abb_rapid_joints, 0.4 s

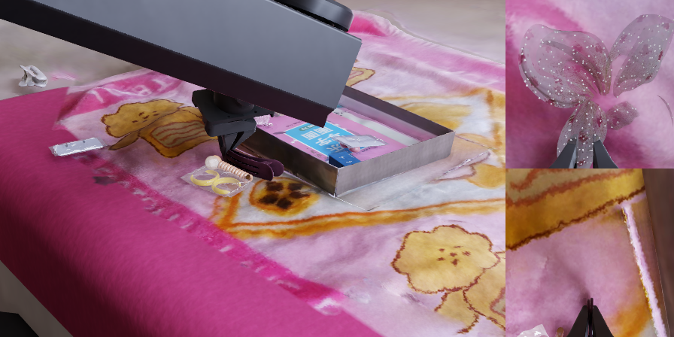R joints -63 9 92 -65 -62 20 52, 466 72 30, 6 35 -93, 98 -17 0, 3. L joints 59 -36 -63 25 61 -31 -47, 602 426 24, 34 -13 -93, -34 -94 1, 10. Camera -71 -758 491, 51 73 -45, 82 -58 0
T_ROB_R: MoveAbsJ [-63.3,9.0,91.5,-64.9,-62.1,19.8,52.4], vmax, fine, tool0;
T_ROB_R: g_MoveTo 2.6;
T_ROB_L: MoveAbsJ [59.2,-35.6,-62.7,25.4,61.0,-31.0,-47.1], vmax, fine, tool0;
T_ROB_L: g_MoveTo 10.1;

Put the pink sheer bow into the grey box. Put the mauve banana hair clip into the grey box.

T_ROB_R: MoveAbsJ [-63.9,9.5,90.9,-66.5,-63.2,18.7,54.5], vmax, fine, tool0;
T_ROB_R: g_MoveTo 0.4;
T_ROB_L: MoveAbsJ [59.1,-36.3,-62.6,29.3,61.2,-29.3,-48.8], vmax, fine, tool0;
T_ROB_L: g_MoveTo 7.8;
